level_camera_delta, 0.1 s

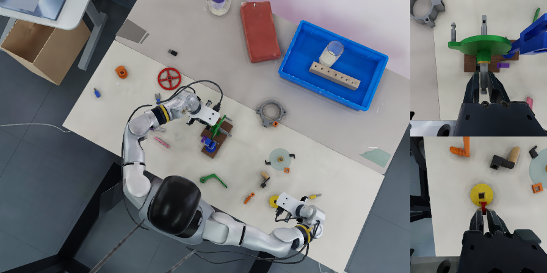R 288 1433 -1, -37 91 20, 51 1 86, 7. L 10 1387 299, 42 88 -24, -52 2 -86, 12. Camera 1468, 0 98 17, 100 0 0

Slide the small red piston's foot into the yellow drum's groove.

R500500500500500500493 L500500500500500500488
